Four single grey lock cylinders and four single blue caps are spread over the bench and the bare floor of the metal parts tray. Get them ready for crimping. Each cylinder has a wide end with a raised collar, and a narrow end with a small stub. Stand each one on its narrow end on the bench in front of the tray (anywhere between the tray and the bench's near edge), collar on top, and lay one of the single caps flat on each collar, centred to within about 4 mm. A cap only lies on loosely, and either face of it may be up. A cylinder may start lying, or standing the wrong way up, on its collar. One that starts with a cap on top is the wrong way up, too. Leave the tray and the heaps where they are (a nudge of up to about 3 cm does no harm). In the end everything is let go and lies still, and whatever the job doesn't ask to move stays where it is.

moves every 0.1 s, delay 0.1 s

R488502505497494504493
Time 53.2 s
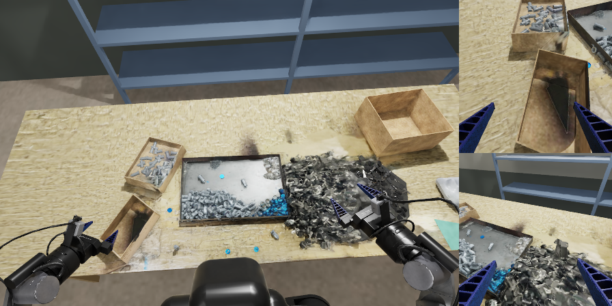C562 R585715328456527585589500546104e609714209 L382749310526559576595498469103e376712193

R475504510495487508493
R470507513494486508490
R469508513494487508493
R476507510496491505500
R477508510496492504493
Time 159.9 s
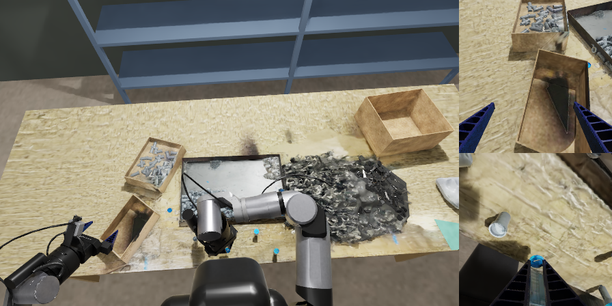C562 R489770293510599488579500561017e541692304 L382749310526559576595498469103e376712193

R468476509501514500500
R473487508501512500500
R480496506501510501500
R485500504500508501500
R488500503500506500500
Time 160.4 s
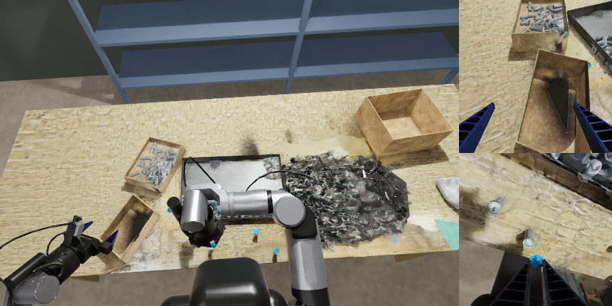C562 R478765295507599487589500545017e534689302 L382749310526559576595498469103e376712193

R493499502501503500500
R497501500
R498504500
R499505500
R499505499
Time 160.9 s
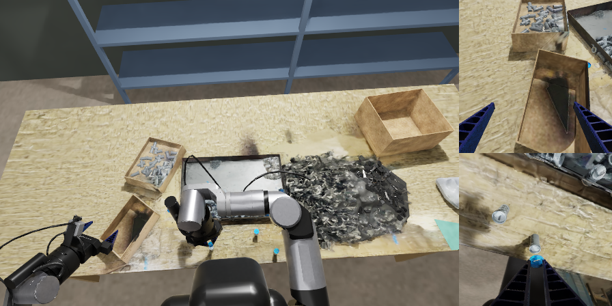C562 R476767296507599488591499542017e531690302 L382749310526559576595498469103e376712193

R499505499
R499505499
R499503499
hold
hold
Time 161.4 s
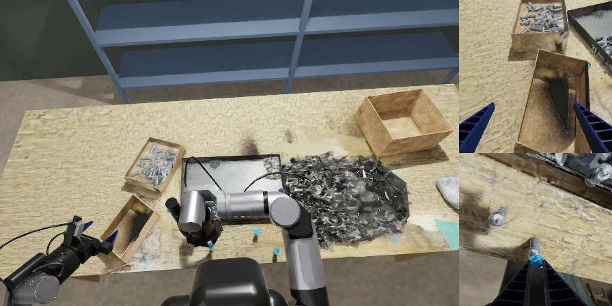C562 R476769296507599488591499542017e531691302 L382749310526559576595498469103e376712193

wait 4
R500502499
R500505499
R500506499
R500506499499501500500
R501505499
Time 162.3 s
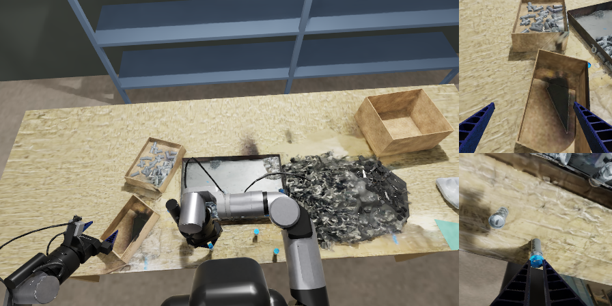C562 R475770295506599487591500542017e531692302 L382749310526559576595498469103e376712193

R501505499
R500505500
R501503500500500500515
R501501500500500500515
R500500500500500500510
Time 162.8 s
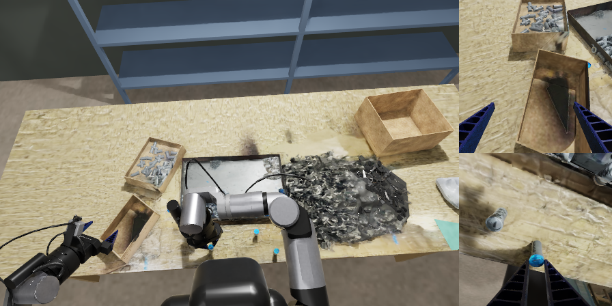C562 R475772295506599487591500542030e531693302 L382749310526559576595498469103e376712193

hold
hold
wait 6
R500494501 L508491502496505505488
R500487501 L516482504492510510488
R499480502 L523480508491513512481
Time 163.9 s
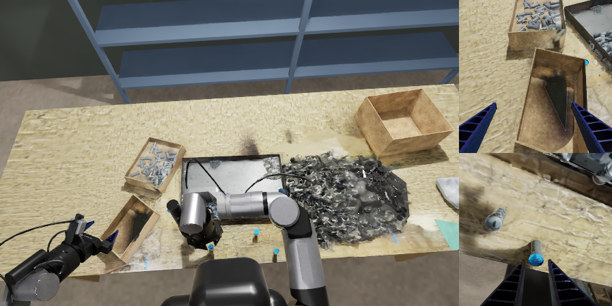C562 R476771295506599487591500541031e532692302 L385747310526564572594501465095e375709196

R499477502 L527485509491513511487
R512480506503496504500 L528491511492513510481
R525484511505493507500 L528495512493513509487
R523491507504494505500 L520497508495508506493
R523493505503495504500 L518501508495507505487
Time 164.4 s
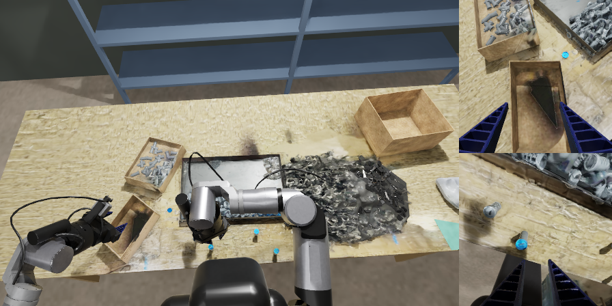C562 R483761299501600492589503546031e544686302 L399742315528579554581510443067e369693216

R528492508504494505500 L521506510494509505488
R531491511505495506500 L523508510494510505494
R530493509504494505500 L522511511495510505487
R532493509504495504500 L524515512495511506488
R531493509504495504500 L523517511494511506493
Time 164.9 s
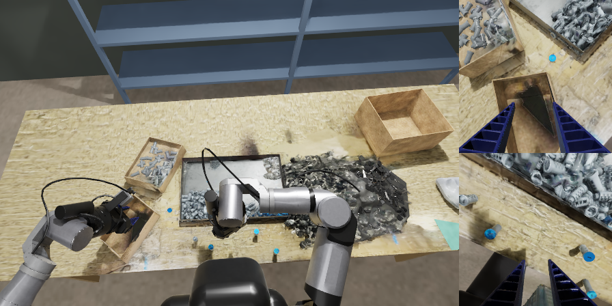C562 R498757305492600499584507554031e563685299 L411747321529587541568511428044e371683232

R530494510504495505500 L521519511494510505487
R531495510504495505500e539507484 L520522512494510504487
R532496510504496504500e536507483 L520524511494510504493
R532496509505496503500 L517525510494510504500
R532496511505495504500 L517527510494511504500
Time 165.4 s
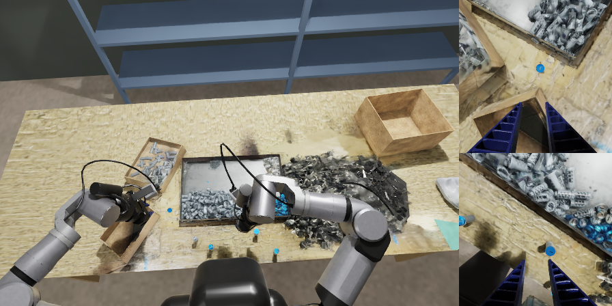C562 R514755311485599506578509562031e583686291 L422758327529592525552508415032e379676252

R530497510504495504500 L515527511494511504500
R531498510505496504500 L514527510495511503500
R531498510505496504500 L512526510495510502500
R528499509505496504500 L510524508495509502500
R518500505503497503500 L506516506497506502500
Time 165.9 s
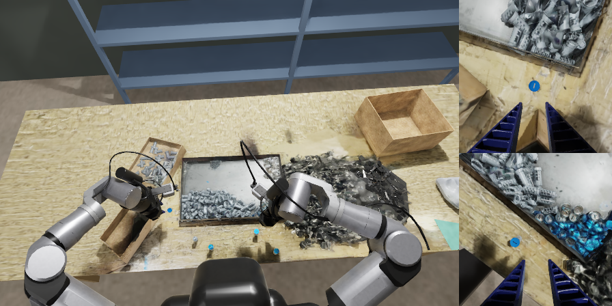C562 R529754317477597512572509569031e597686279 L429770331527595512535501406032e387677267

R514501503503497502500e512504485 L502506502
R513501504504497503500e511503484
R513501504504497503500
R511500503503498502500
R508500502502498501500
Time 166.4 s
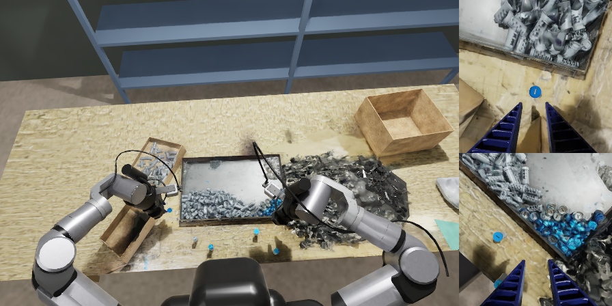C562 R537754320471594517568507573031e604686270 L430773332527596509532500405032e390678271

R506500502
R504500501501499501500
R504500502502499502500 Le497506500
R504500501 Le496506500
R504500500501498501500
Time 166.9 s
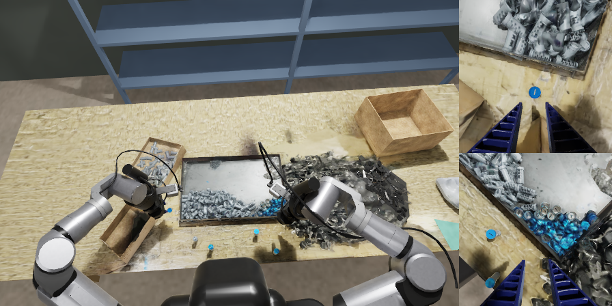C562 R540754322469593519567507574031e605685266 L430773332527596509531500405032e389679271

R504500501
R503500501
hold
hold
hold
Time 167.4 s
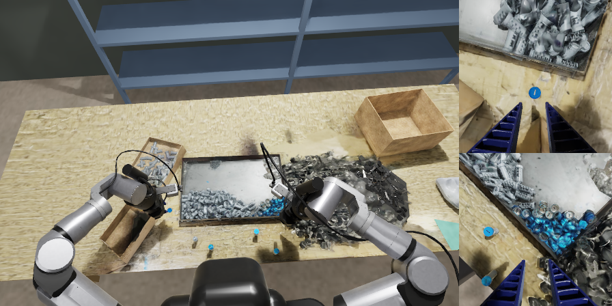C562 R541754322469593519565507575031e606685265 L430773332527596509531500405032e389680271

hold
L501506501
L502512501
L503513500
L502511499
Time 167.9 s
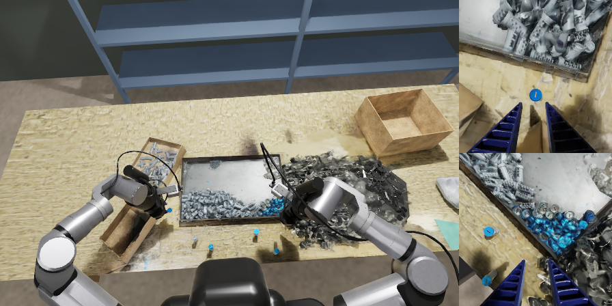C562 R541754322468593519565507575031e606685265 L431776333527596509532500405032e389681272

L502508499
L502507499
L502506499
L501507499
L501506499
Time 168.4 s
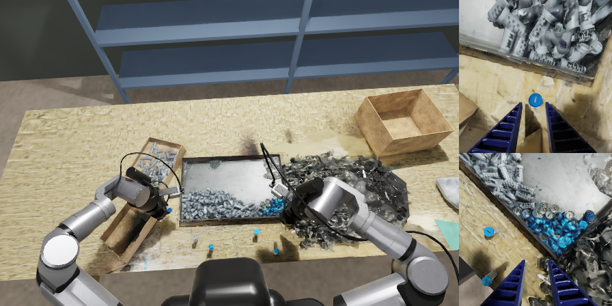C562 R541754322468593519565507575031e606685265 L431779333527596509532500405032e390682273

L501506499
L501505499
L501504499500500500482
L501502499500500500482
L501501499499500500490
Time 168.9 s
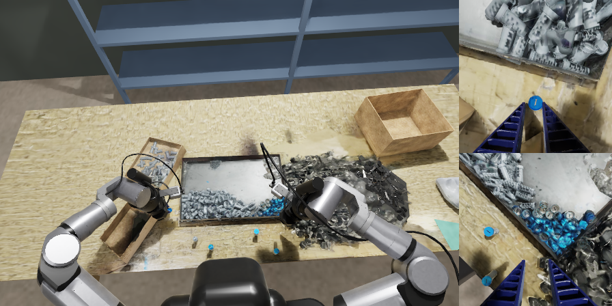C562 R541754322468593519565507575031e606685265 L431780333527596510532501405018e390683273

hold
Le498504500
Le497504499
L500501499500500500506
L499501499
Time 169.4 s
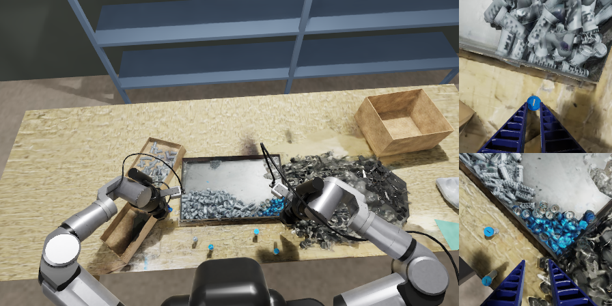C562 R541754322468593519565507575031e606685265 L432780333527596509532500405017e390684274

L499501499
hold
hold
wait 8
L499495499
L499489499
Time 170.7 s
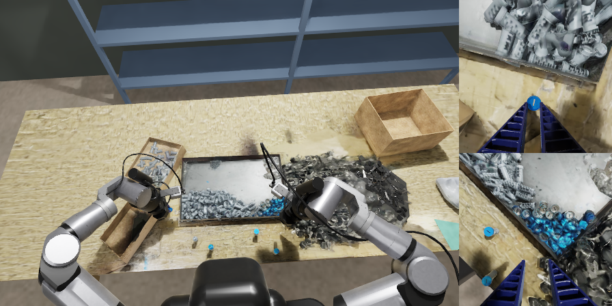C562 R541754322468593519565507575031e606685265 L431780332527596509532500405017e389683273

L501482501
L503478503
L514474491501504499500
L524471478501507499500
L529475474501508500500
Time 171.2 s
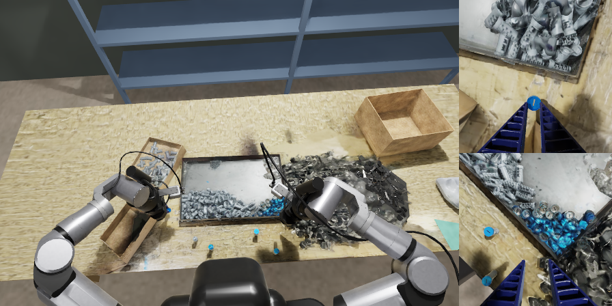C562 R541754322468593519565507575031e606685265 L435770327527596507528499404017e389679270

L526482475501507500500
L525485475501507500500
L516490486501504499500
L517493486501504499500
L521494479501504499500
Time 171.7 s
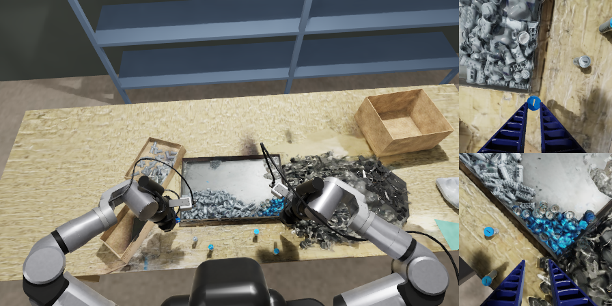C562 R541754322468593519565507575031e606685265 L445765317527596504520499402017e389675267

L526492474501506500500
L516494485501504500500
L514498488501504499500
L515502486501504499500
L516502485501505499500
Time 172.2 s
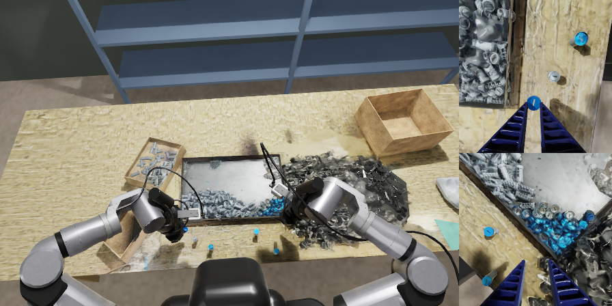C562 R541754322468593519565507575031e606685265 L454765307528596503513499401017e389673266

L514501488501505499500
L511500491501504500500
L509500493
L508499496
L506501498
